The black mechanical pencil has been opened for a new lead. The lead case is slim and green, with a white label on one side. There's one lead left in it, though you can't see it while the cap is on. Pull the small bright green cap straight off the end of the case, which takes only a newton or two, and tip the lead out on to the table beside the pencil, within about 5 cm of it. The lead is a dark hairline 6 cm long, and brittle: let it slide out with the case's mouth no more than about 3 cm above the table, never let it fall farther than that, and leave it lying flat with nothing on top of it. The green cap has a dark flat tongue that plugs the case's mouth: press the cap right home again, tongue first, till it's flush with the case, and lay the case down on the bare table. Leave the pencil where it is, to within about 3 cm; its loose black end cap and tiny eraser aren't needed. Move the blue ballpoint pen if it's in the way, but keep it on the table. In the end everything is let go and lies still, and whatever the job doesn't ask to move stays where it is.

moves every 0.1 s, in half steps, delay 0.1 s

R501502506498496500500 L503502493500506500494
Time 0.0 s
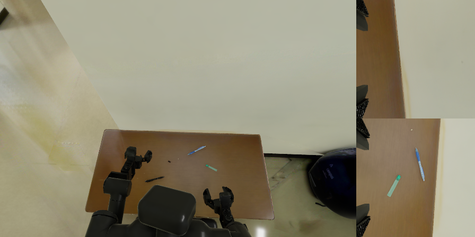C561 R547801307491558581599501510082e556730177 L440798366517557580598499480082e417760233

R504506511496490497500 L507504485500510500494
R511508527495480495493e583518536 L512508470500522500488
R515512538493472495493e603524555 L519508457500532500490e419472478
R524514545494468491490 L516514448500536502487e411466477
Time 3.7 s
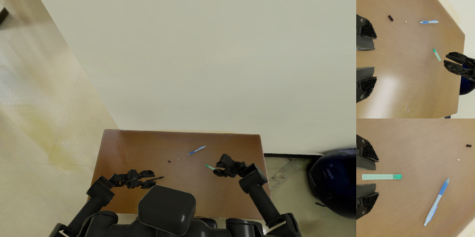C561 R555823338450582528549500587022e599739242 L461809319580558516520500402029e379740235

R489522504
R491516502
R493514503
R495514503
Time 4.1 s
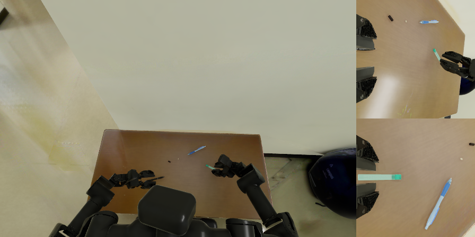C561 R553828338450582528549500587020e597741243 L461809319580558516520500402029e379740235

R495516503
R498510502
R498508502
R497508504
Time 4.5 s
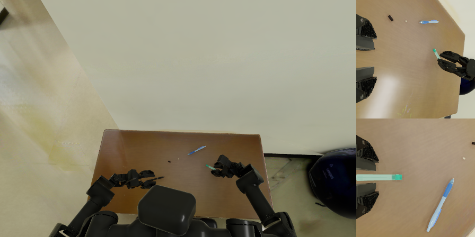C561 R552830339450582528549500587020e596742244 L461809319580558516520500402029e379740235

R498506502
hold
hold
hold
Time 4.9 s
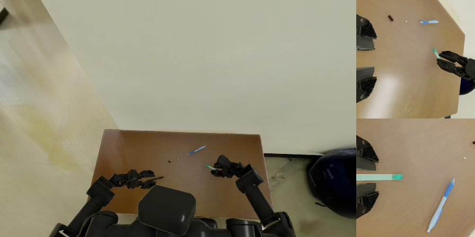C561 R552831339450582528549500587020e595742244 L461809319580558516520500402029e379740235

R500500502500500500480
R500500502500500500480
R498498502500500500486
R498500500500500500491
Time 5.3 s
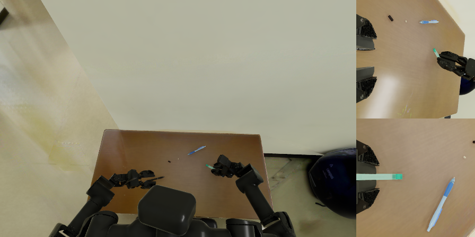C561 R552831339451582528550500587009e595742244 L461809319580558516520500402029e379740235

R498500500500500500491
R498500500500500500491
R494490499
R490480498
R473468495502494502491
R457460490502490502491
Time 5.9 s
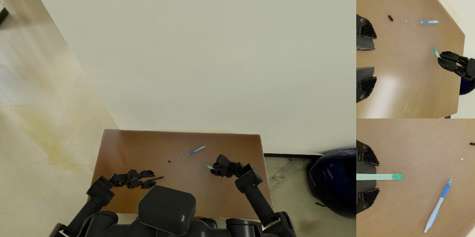C561 R550827339450582528548500587009e596742244 L461809319580558516520500402029e379740235

R440468484500484502491
R430482482500478502491
R436488485501478504491
R436490485501478504491
